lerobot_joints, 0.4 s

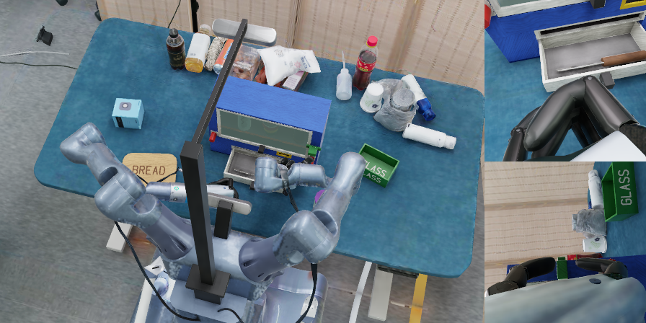R joints 68 -103 56 -118 -140 -111 -59, 366 -171 178, 75 -66 -5, 0 8 -100, 25, tips -2 95 116, -15 118 145, -20 78 90, -37 80 83, -54 81 72. L joints -39 -88 6 -93 113 52 93, 280 62 69, 74 -10 -66, -20 -98 -8, 23, tips -1 96 119, 19 116 149, 19 79 82, 36 83 73, 54 83 67. Camera -562 -215 1787, 47 13 -87, 26 -96 0
{"right_j1.pos": 68.1, "right_j2.pos": -102.9, "right_j3.pos": 56.3, "right_j4.pos": -117.7, "right_j5.pos": -139.8, "right_j6.pos": -111.0, "right_j7.pos": -58.5, "right_grip.pos": 24, "right_thumb_x.pos": -1.7, "right_thumb_y.pos": 94.9, "right_thumb_z.pos": 116.1, "right_index_x.pos": -14.5, "right_index_y.pos": 117.8, "right_index_z.pos": 145.0, "right_middle_x.pos": -19.5, "right_middle_y.pos": 77.8, "right_middle_z.pos": 90.3, "right_ring_x.pos": -37.5, "right_ring_y.pos": 79.7, "right_ring_z.pos": 82.6, "right_little_x.pos": -54.4, "right_little_y.pos": 81.0, "right_little_z.pos": 72.0, "left_j1.pos": -39.1, "left_j2.pos": -88.4, "left_j3.pos": 6.2, "left_j4.pos": -93.0, "left_j5.pos": 113.2, "left_j6.pos": 52.3, "left_j7.pos": 93.5, "left_grip.pos": 22, "left_thumb_x.pos": -0.9, "left_thumb_y.pos": 96.1, "left_thumb_z.pos": 119.1, "left_index_x.pos": 18.6, "left_index_y.pos": 116.5, "left_index_z.pos": 148.6, "left_middle_x.pos": 18.8, "left_middle_y.pos": 79.2, "left_middle_z.pos": 82.3, "left_ring_x.pos": 35.8, "left_ring_y.pos": 83.2, "left_ring_z.pos": 73.3, "left_little_x.pos": 54.3, "left_little_y.pos": 83.4, "left_little_z.pos": 67.0}

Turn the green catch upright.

{"right_j1.pos": 73.3, "right_j2.pos": -99.2, "right_j3.pos": 54.1, "right_j4.pos": -109.3, "right_j5.pos": -135.9, "right_j6.pos": -106.2, "right_j7.pos": -61.1, "right_grip.pos": 30, "right_thumb_x.pos": -1.5, "right_thumb_y.pos": 95.1, "right_thumb_z.pos": 115.4, "right_index_x.pos": -14.5, "right_index_y.pos": 117.8, "right_index_z.pos": 145.0, "right_middle_x.pos": -19.5, "right_middle_y.pos": 77.8, "right_middle_z.pos": 90.3, "right_ring_x.pos": -37.5, "right_ring_y.pos": 79.7, "right_ring_z.pos": 82.6, "right_little_x.pos": -54.4, "right_little_y.pos": 81.0, "right_little_z.pos": 72.0, "left_j1.pos": -39.1, "left_j2.pos": -88.4, "left_j3.pos": 6.2, "left_j4.pos": -93.0, "left_j5.pos": 113.2, "left_j6.pos": 52.3, "left_j7.pos": 93.5, "left_grip.pos": 28, "left_thumb_x.pos": -1.0, "left_thumb_y.pos": 96.3, "left_thumb_z.pos": 118.7, "left_index_x.pos": 18.6, "left_index_y.pos": 116.2, "left_index_z.pos": 148.5, "left_middle_x.pos": 18.8, "left_middle_y.pos": 79.2, "left_middle_z.pos": 82.3, "left_ring_x.pos": 35.8, "left_ring_y.pos": 83.1, "left_ring_z.pos": 73.3, "left_little_x.pos": 54.4, "left_little_y.pos": 83.4, "left_little_z.pos": 67.0}
